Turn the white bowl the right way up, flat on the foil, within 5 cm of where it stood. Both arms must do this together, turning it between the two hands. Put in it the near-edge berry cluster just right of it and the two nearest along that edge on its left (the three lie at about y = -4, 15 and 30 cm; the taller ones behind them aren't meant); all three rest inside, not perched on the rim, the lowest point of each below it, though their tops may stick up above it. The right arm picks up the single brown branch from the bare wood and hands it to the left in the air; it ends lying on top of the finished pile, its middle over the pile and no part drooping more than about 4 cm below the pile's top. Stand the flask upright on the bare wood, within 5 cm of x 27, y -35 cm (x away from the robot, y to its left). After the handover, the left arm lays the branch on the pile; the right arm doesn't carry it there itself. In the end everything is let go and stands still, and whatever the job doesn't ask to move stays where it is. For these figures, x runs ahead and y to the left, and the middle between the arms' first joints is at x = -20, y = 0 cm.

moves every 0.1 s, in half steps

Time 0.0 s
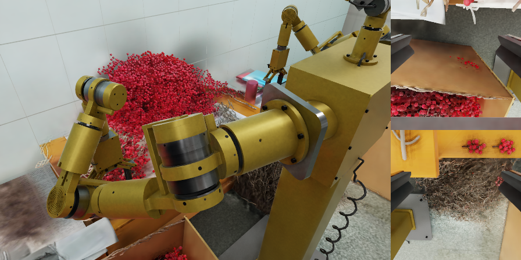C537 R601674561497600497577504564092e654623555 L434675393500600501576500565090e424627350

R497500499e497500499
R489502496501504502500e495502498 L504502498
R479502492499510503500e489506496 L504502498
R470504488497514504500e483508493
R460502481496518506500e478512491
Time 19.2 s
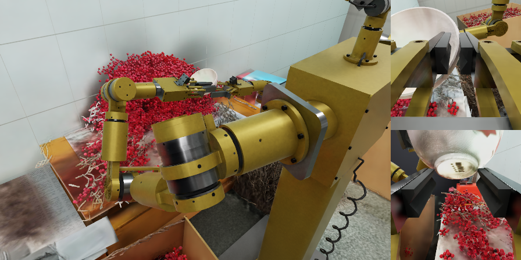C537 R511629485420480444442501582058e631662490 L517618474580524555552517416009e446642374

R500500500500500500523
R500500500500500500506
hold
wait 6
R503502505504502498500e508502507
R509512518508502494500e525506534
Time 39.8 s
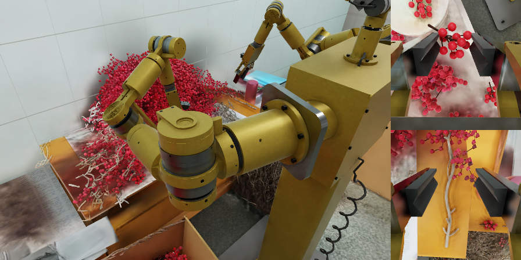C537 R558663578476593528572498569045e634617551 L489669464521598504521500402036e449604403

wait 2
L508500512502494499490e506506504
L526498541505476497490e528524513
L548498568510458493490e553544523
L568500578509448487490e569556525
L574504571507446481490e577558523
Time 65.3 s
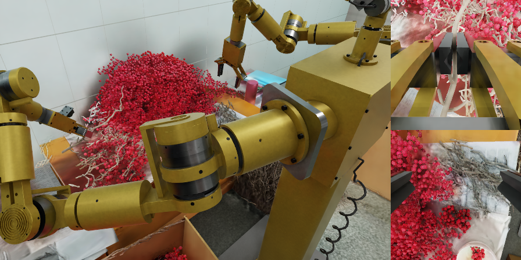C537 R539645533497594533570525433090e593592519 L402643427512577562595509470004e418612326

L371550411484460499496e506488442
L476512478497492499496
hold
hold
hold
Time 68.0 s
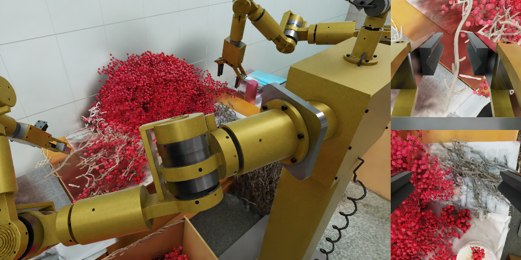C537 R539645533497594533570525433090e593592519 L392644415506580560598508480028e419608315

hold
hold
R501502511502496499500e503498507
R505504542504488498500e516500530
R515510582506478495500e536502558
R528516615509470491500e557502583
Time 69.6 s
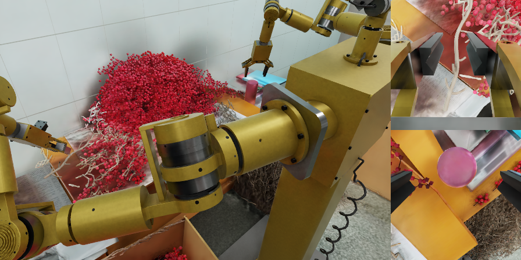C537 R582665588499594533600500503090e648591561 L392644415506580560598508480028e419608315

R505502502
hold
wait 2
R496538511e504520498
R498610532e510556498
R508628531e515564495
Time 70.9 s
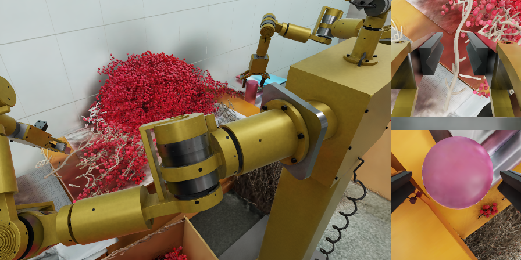C537 R581684593499594533600500503085e650600560 L392644415506580560598508480028e419608315

R502500504500500500460
R502500504500500500460
R501500502500500500460
R501500502500500500460
R501500502500500500460
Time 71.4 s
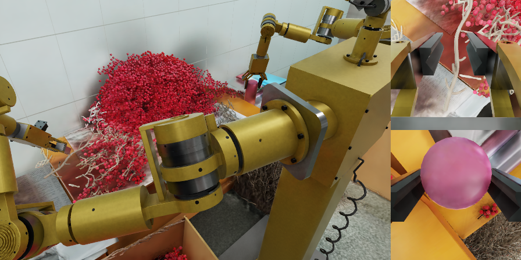C537 R582683593499594533600500503065e650599560 L392644415506580560598508480028e419608315

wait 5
R498478501e498490501
R496422502e490464502
R496362500503502501490e485436505
R496330497e484418503
R500340491e489422501
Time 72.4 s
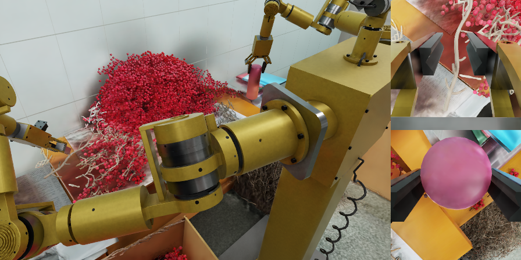C537 R584656593500594534600499502065e648588561 L392644415506580560598508480028e419608315

R501392493e495448498
R496454497e500478500
R497488499
hold
hold
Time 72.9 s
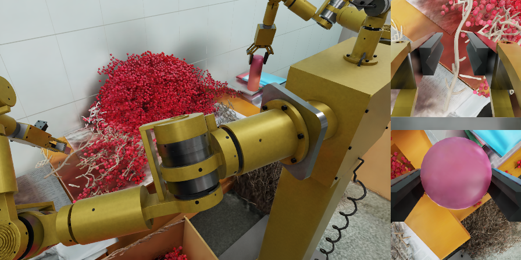C537 R584646592499594534600500502065e646582561 L392644415506580560598508480028e419608315

hold
R494502487e497502499
R482506458498498501490e483504497
R471512421e467510491
R466516392e451514486
R468518378e442518481
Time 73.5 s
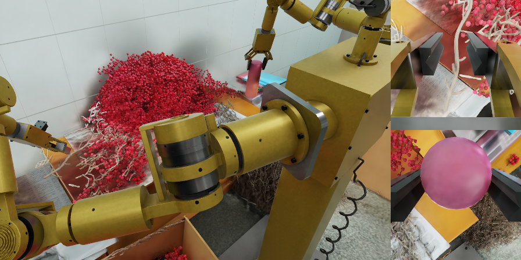C537 R578648574498594534600501501065e640583559 L392644415506580560598508480028e419608315

R477518378e440518477
R487518393e448518478
R494514417e457514480
R496508449e473508486
R498502481e488502494
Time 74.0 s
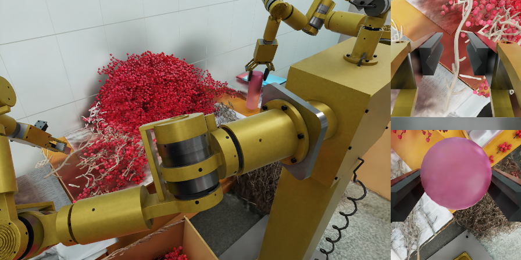C537 R576651553498594533600501503065e629587554 L392644415506580560598508480028e419608315

R500500496
hold
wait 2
R498512501e500506500
R497534504e503518501
R501538502e504522500
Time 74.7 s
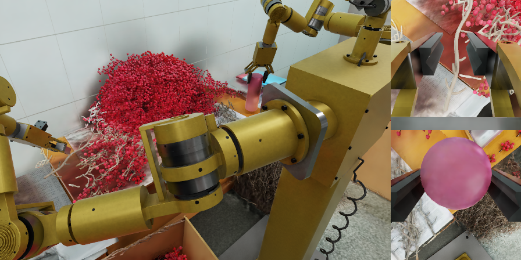C537 R576655553498594534600501504065e629589554 L392644415506580560598508480028e419608315

R502520499e500512500
R502504499
hold
hold
hold
R500500500500500500527
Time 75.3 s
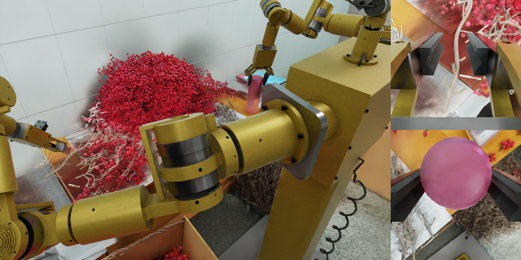C537 R576657552499594533600500504066e630590554 L392644415506580560598508480028e419608315

R500500500500500500527
R500500500500500500524
R500500500500500500507
R502488499
R503476496
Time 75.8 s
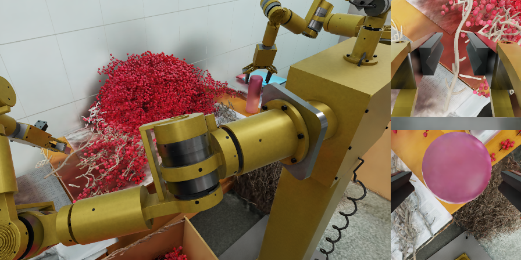C537 R576656552498594533600500504091e630590554 L392644415506580560598508480028e419608315

R503472496
R503472496e500466500
R502470495e500464500
R502468499
R501470497
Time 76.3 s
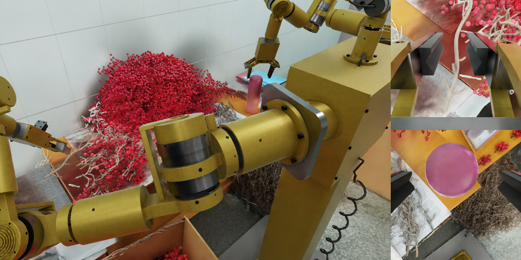C537 R577648551498594533600500503091e630583554 L392644415506580560598508480028e419608315

R501472497
R499482498
R499494498e503482501
Re504484500
hold
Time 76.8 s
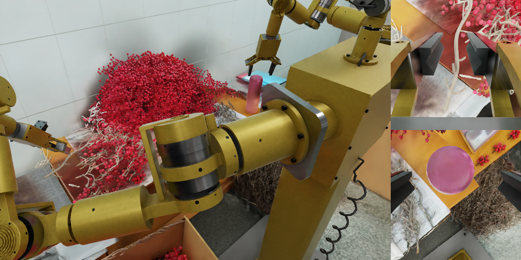C537 R578645551499594534600500503091e630580554 L392644415506580560598508480028e419608315

hold
hold
hold
hold
hold
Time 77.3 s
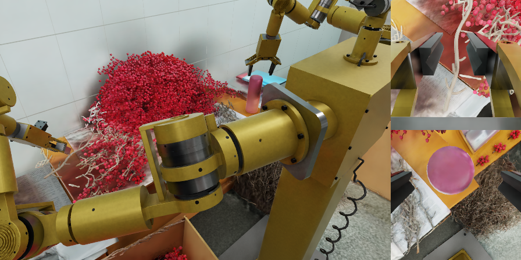C537 R578645551499594534600500503091e630580554 L392644415506580560598508480028e419608315

hold
hold
hold
hold
hold
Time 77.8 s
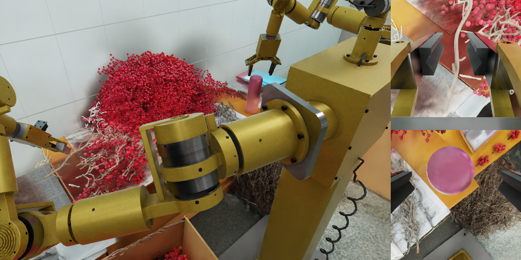C537 R578645551499594534600500503091e630580554 L392644415506580560598508480028e419608315

hold
hold
hold
hold
hold
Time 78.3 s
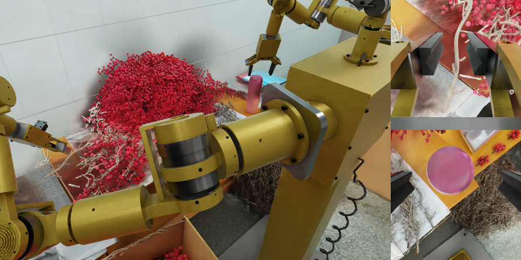C537 R578645551499594534600500503091e630580554 L392644415506580560598508480028e419608315

done
